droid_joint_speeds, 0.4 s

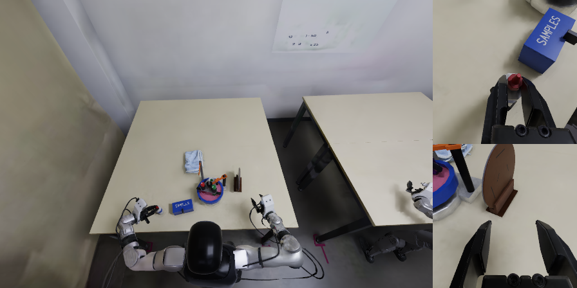R joints -21 -111 61 -19 94 -30 13, 287 -247 134, 86 35 -36, 37 -93 -1, 48. L joints 1 71 15 31 -39 -1 -79, 250 312 89, 56 -63 -54, -74 -67 1, 16. Camera -65 -41 1072, 62 1 -79, 0 -100 -2

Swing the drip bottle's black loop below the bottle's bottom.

[0.00, 0.00, 0.00, 0.00, 0.00, 0.00, 0.00, 0.39, -0.01, 0.00, 0.00, 0.01, 0.00, 0.00, 0.00, 1.00]
